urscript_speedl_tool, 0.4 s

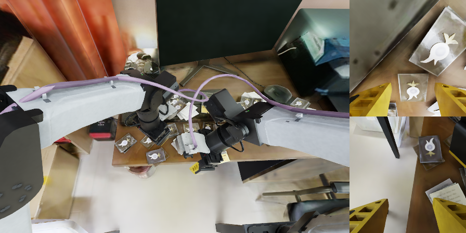R 65 497 156, -59 79 -16, -24 2 97, 58. L -55 521 243, 1 100 3, 77 1 -64, 56. Camera 545, 3 86 51, 100 -4 0

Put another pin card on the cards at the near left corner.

speedl(in_tool([0.000, 0.000, 0.000, 0.00, 0.00, 0.00]), a=5) # right
rq_move(101) # right
speedl(in_tool([-0.001, 0.001, 0.016, 0.00, 0.00, 0.00]), a=5) # left
rq_move(103) # left
